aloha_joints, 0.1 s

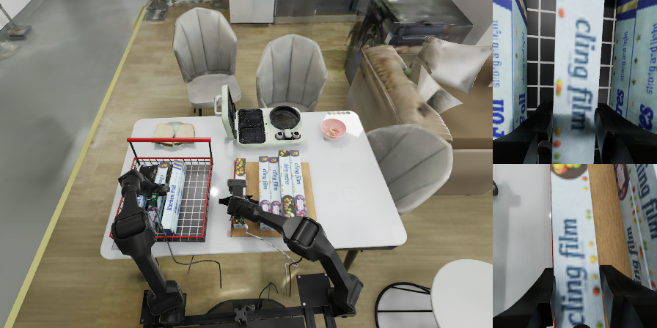R joints 53 126 -99 -36 53 77, 377 51 72, 54 -3 -84, -7 -100 -1, 41. L joints 22 115 -85 -18 54 33, 418 404 77, 25 -11 -96, -5 -99 11, 38. Camera -118 30 1055, 57 -1 -82, -4 -100 -1
[0.377, 2.008, -1.487, -0.309, 0.951, 0.572, 0.46, 0.931, 2.203, -1.733, -0.623, 0.921, 1.338, 0.49]

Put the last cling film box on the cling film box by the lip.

[0.394, 1.890, -1.525, -0.327, 1.038, 0.559, 0.26, 0.930, 2.211, -1.729, -0.626, 0.909, 1.345, 0.26]
